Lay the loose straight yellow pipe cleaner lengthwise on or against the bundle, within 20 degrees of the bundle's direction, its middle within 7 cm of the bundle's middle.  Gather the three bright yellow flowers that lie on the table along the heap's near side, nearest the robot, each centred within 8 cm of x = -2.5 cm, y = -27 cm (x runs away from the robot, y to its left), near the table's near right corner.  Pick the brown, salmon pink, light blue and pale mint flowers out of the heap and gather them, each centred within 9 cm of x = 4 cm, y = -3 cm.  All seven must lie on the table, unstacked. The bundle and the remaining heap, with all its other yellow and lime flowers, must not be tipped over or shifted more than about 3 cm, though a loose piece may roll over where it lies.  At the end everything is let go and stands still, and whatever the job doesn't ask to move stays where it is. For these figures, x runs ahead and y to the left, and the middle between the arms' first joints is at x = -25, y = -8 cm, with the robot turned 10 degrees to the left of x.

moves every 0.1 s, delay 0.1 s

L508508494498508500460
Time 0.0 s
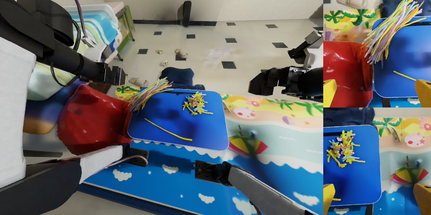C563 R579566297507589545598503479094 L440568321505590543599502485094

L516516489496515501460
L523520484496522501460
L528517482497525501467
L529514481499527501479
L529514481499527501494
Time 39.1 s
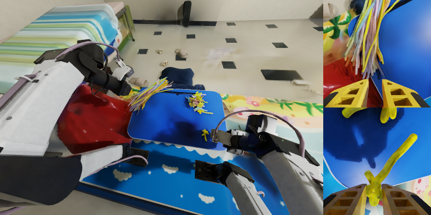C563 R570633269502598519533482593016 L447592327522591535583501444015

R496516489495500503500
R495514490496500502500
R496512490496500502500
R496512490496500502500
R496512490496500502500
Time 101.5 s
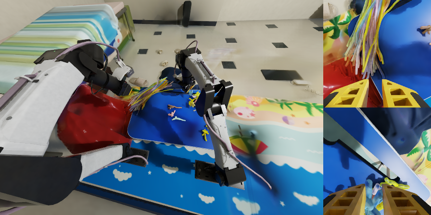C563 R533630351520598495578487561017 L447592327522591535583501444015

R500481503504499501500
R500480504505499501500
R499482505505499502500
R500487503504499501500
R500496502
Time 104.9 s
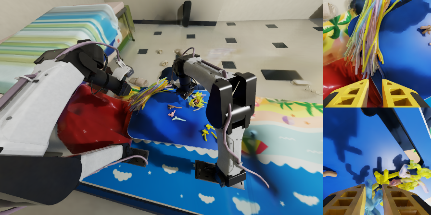C563 R527627334520598498576486563017 L447592327522591535583501444015

R481493459502502502500
R482499464503502502500
R484505470503502502500
R487510471
R489509474
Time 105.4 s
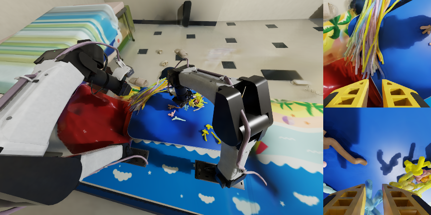C563 R522631321521598499576485563017 L447592327522591535583501444015

R492507482
R493504490502501503500
R494504493502501503500
R495503493
R495504493
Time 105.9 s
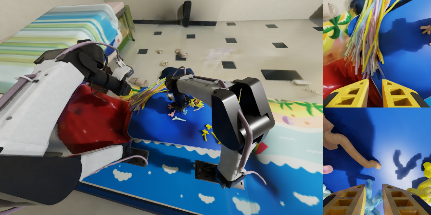C563 R521636318521598499577484562017 L447592327522591535583501444015

R495504493
R495505492
R496506491
R496504491
R496502492
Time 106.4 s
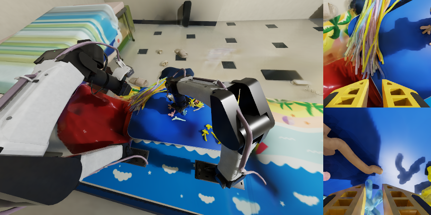C563 R521638318520598500577484562017 L447592327522591535583501444015

R495501492
R495501492
R495501492
R495501492
R496499494
R496497497
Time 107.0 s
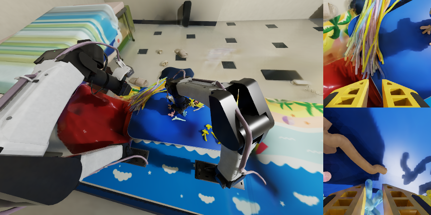C563 R521639316520598499577485562017 L447592327522591535583501444015

R498496499
R498496501
R499496501
hold
hold
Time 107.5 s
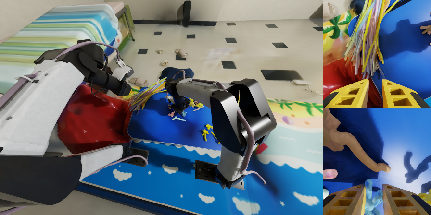C563 R520638316519598500577485562017 L447592327522591535583501444015

hold
hold
R500500500500500499516
R500500500500500499516
R500500501500500500509
hold
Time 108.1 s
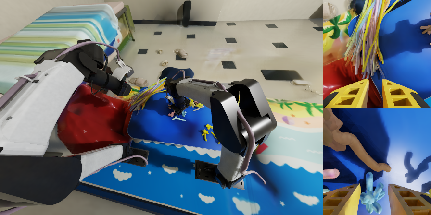C563 R520638316519598500577485562032 L447592327522591535583501444015

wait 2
R500485503501501500500
R499471505503501501500
R496458510505502503500
R494450514508503505500
R497452507509508508500
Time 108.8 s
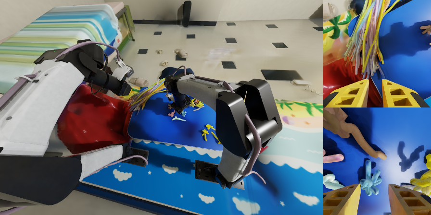C563 R520628316519598501578485561032 L447592327522591535583501444015

R501456499508513509500
R506460488507517510500
R510464482507520511500
R515466476507521511500
R517468472507522510500
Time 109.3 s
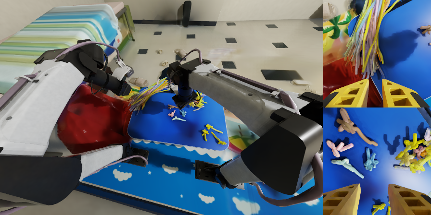C563 R521610312507599512589488545032 L447592327522591535583501444015

R517468471508522509500
R518468470508523509500
R518468471509523508500
R518469472509523508500
R518470473510523506500
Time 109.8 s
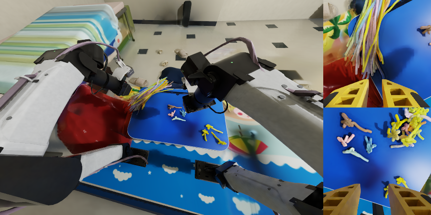C563 R527593299498596527598496519032 L447592327522591535583501444015

R518470473510524505500
R518470474511524504500
R518469475512524503500
R514480486509518501500
R509489498505513499500
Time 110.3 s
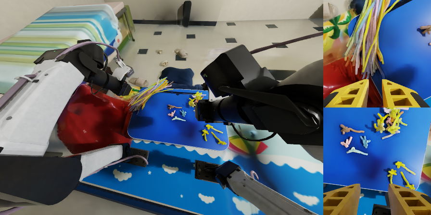C563 R533579286499591541600504494032 L447592327522591535583501444015

R504496506502508498500
R502498506501504498500
R501498506501502498500
R501498506501502498500
R500498505
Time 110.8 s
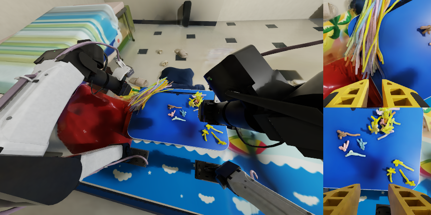C563 R534579286502591542599503488032 L447592327522591535583501444015

R500499503
hold
hold
hold
hold
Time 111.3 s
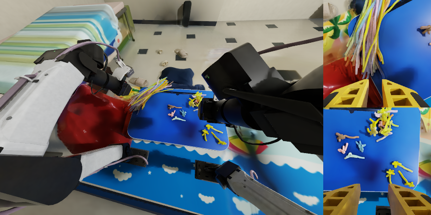C563 R534579287504591542599502487032 L447592327522591535583501444015

hold
hold
hold
hold
hold
